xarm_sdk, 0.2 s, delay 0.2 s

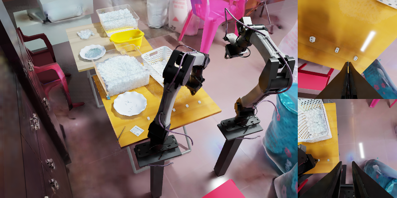R 274 -268 259, 48 2 -87, 3 -100 -1, 23. L 237 -69 81, 0 -2 -100, 52 -85 2, 1. Camera -559 448 991, 66 -21 -72, -31 -95 -1
right.set_servo_cartesian([274.5, -267.8, 259.0, -179.5, -29.0, 1.5])
right.set_gripper_position(215)
left.set_servo_cartesian([236.8, -69.3, 80.7, 179.1, 0.5, 31.4])
left.set_gripper_position(12)

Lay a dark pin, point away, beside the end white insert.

right.set_servo_cartesian([274.5, -267.5, 258.9, -179.5, -29.0, 1.5])
right.set_gripper_position(219)
left.set_servo_cartesian([227.5, -106.1, 60.9, 180.4, 0.3, 17.5])
left.set_gripper_position(0)
